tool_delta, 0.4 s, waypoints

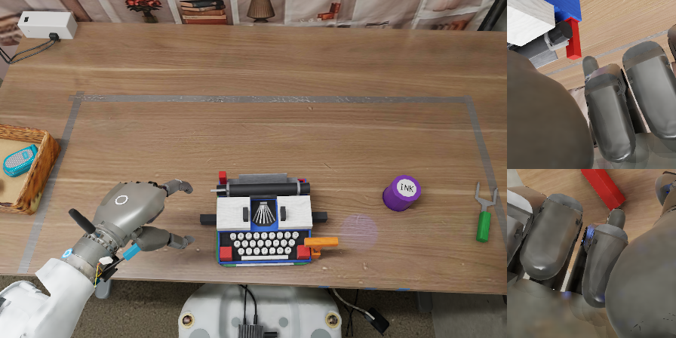R 584 727 201, 14 91 -40, -94 0 -34, 33, tips -64 -142 231, -60 -184 231, -30 -138 134, -6 -138 134, 8 -149 123. L -136 642 213, 31 94 14, -10 -12 99, 78, tips -77 121 222, -78 216 222, -35 150 122, -17 156 123, 5 158 114. Camera 778, -1 90 44, 100 1 0

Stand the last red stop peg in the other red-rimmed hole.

R501468515500500501503t500500500i500500500 L500500500500500500502t500500500i500499500l500500500
